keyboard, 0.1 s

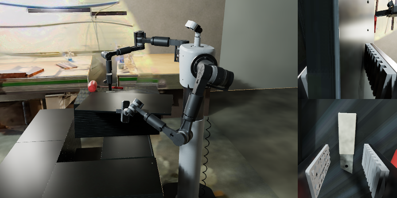R -334 691 2162, 1 100 1, -11 0 99, 35. L -186 722 1726, -25 34 90, 4 -93 37, 34. Camera 1031, 0 34 94, 100 0 0

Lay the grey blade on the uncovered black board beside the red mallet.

R> d3 r12 z14 L> x34
